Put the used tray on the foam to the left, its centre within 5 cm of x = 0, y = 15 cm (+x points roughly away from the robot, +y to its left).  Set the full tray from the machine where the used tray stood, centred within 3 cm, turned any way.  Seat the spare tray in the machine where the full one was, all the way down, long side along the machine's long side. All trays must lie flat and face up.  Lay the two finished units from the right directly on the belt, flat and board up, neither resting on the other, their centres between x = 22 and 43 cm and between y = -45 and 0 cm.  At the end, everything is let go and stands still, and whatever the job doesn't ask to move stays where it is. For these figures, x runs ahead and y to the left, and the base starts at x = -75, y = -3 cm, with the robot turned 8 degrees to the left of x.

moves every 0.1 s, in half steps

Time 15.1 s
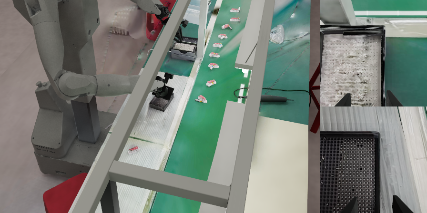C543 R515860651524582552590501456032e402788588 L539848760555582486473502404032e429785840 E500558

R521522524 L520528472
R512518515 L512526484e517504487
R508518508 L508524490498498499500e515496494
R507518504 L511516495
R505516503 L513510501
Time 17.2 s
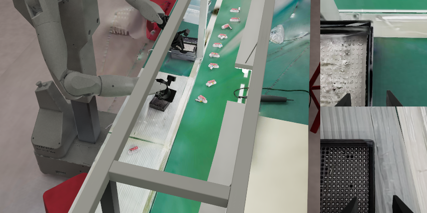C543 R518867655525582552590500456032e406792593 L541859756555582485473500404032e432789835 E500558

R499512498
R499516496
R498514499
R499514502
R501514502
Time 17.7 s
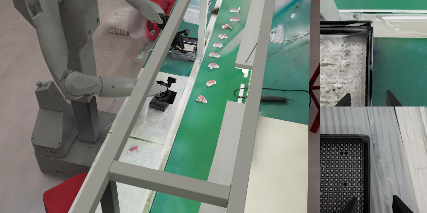C543 R519870654526582551590500456032e406792594 L541859756555582485473500404032e433789835 E500558

R499512502
R497508503500500500469 L500498500500500500469
R497502503500500500469 L500498500500500500469
R496502501501500502484 L500498500500500500483
hold
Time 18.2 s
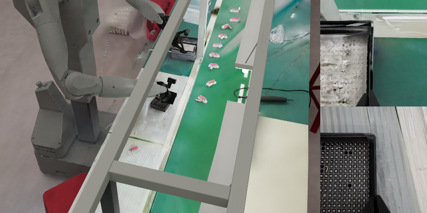C543 R519871654526582551590500456003e406792594 L541859756555582485473500404003e432788836 E500558

hold
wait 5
R498474501 L501488502490500503498
R498446501 L502476506483500505498
R497426490 L502468508479500506498
R498416478 L503466512480500503498
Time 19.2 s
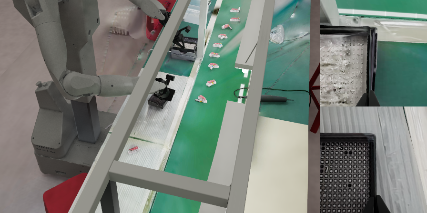C543 R516865655523583551590502456003e405791592 L542855758552582475474488404003e432786838 E500558

R505428470 L502470506484500502498
R501450454 L495472495488500503498
R492472444 L491470482488500503498
R482484440 L489470464494502502498
R482488432 L486476454
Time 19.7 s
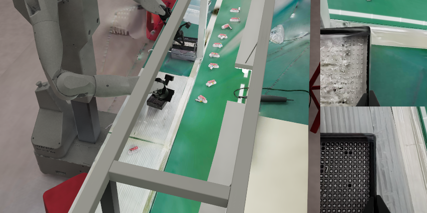C543 R514857643524583551590501456003e401785584 L541850755550581469475479405003e431784840 E500558

R484486432 L485482442505500497498
R483488434e470486479 L483480428507502496498
R481492437e468486481 L481480420505504497498
R480496437 L482482422505504497498
R479496435 L482488430507506496498
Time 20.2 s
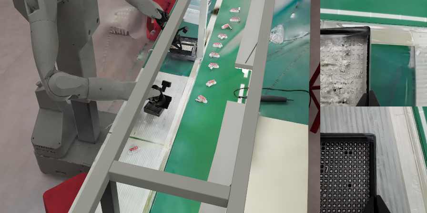C543 R510856628525582551590500456003e395782579 L536848741551582474474487404003e433791833 E500558

R479494433 L482486430507508496498
R484488432 L480490431505510497498
R485488434 L480492431505512495498
R485490434 L479494433505512495498
R483490434 L479494435505512495498
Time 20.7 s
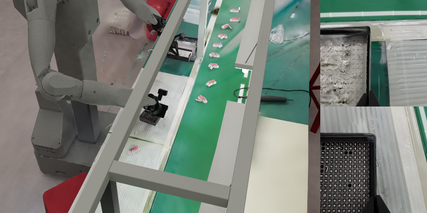C543 R506856613524582551590500456003e390777575 L531849726551582475465493407003e436796825 E500558

R484490440 L476496432503512497498e520508472
R486488446 L478496431503512497498e524506473
R494488469 L483490436503512495498
R499490488 L483490436503512495498
R502490499 L481492437503512495498
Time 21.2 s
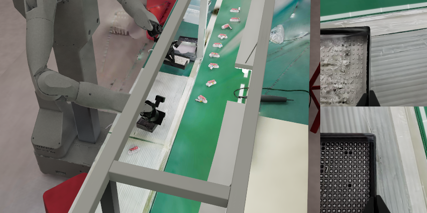C543 R503857602525583550589500455003e387775572 L525850712550582472456497410003e440799818 E500558

R503488503 L479494433501514498498
R503488505 L477496434501514498498
R503490503 L479496435501512498498
R502494501 L479496435501512498498e527502468
R502496499 L479496433501512498498e529498470
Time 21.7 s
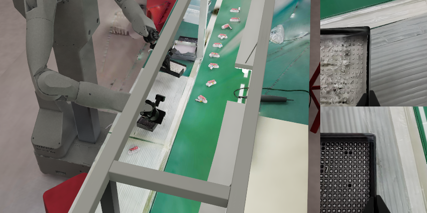C543 R503856603525583551590500456003e387775572 L517852697546583468445499416003e443802810 E500558

R502496499 L486490438501512496498
L486488438499512496498
R499496498 L480490433499512498498
L477494434499512498498
L476494432499514498498e527498462
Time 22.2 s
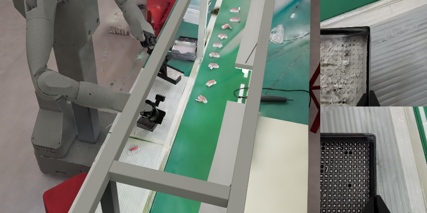C543 R503856603525583551590500456003e387775572 L512852682544582465437500422003e447803802 E500558

L477494434499514498498e532494465
L483488436498512499498
L487486435497510497498
L480490433499512498498
L474494430499514498498e530494457
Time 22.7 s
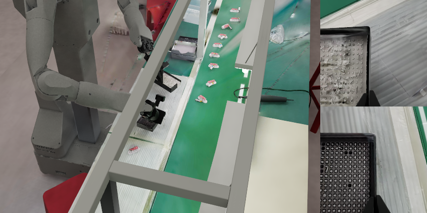C543 R503856603525583551590500456003e387775572 L506853668540582460429501429003e452804794 E500558

L471494429498514499498e533490458
L480488433498512499498
L490490437497510497498
L483502436499512496498
L484524453499510498498e522490465
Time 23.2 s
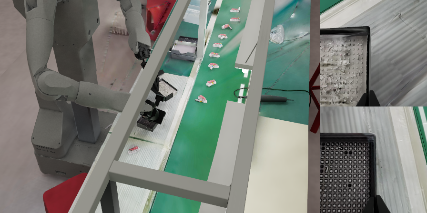C543 R503856603525583551590500456003e387775572 L501855654536582456422500437003e457803784 E500558

L488536470e519490477
L503524487
L511516493
L507516494
L501516496e511490495
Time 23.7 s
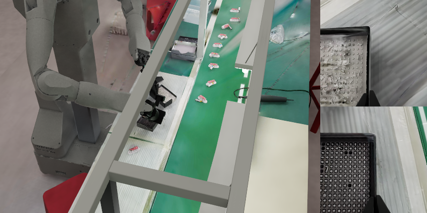C543 R503856603525583551590500456003e387775572 L500864653536582456422501438003e459802782 E500558

L496512493e513488495
L500506492
L506498492
L504500493
L500506492
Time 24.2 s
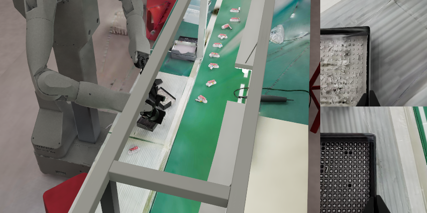C543 R503856603525583551590500456003e387775572 L500867652535582456422500438003e460801781 E500558

L500508492
L498502492e509492496
L496496493e510490497
L500490494
L501494496
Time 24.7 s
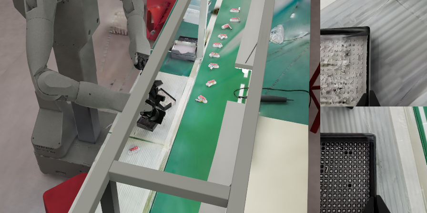C543 R503856603525583551590500456003e387775572 L500869652536582456421501438003e461801781 E500558

L499496496
L499496496
L499494496
L499494496
L499494496
L499494496
L499494496
L499496496
L499496496
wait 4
L501500502
L500504500
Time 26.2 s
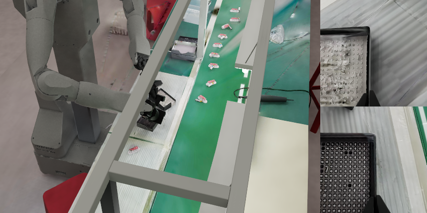C543 R503856603525583551590500456003e387775572 L500869651536582455421500438003e462801780 E500558

L500504500500500500523
L498500501500500500523
L498500501500500500518
hold
hold
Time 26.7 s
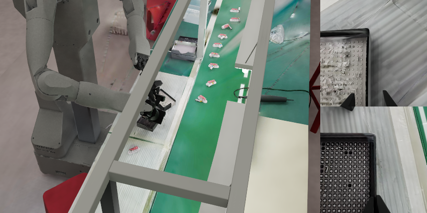C543 R503856603525583551590500456003e387775572 L500869651536582455421500438025e462801780 E500558

hold
hold
L500472506501500502488
L500440508501500502488
L507430525501496502493
L518442547502494501500
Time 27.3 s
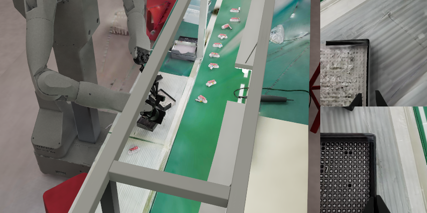C543 R503856603525583551590500456003e387775572 L500858652536582454422499437012e462800783 E500558

L523472573505490503500
L524492583505488505500
L517502558505492503500
L511508559505492505500
L512500563503490505500e502480547
